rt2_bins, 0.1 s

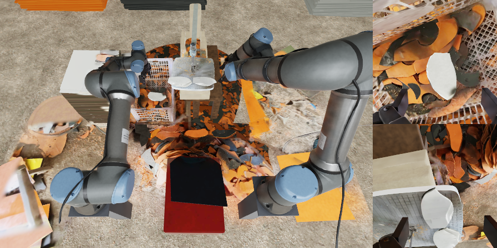R 604 -195 79, 8 49 -87, -99 17 0, 87. L 860 274 -241, -1 0 -100, 95 -31 -1, 88. Camera -171 -28 936, 49 1 -87, 0 -100 -2

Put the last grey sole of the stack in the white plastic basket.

0 128 128 128 128 128 128 1 125 127 150 128 128 128 0
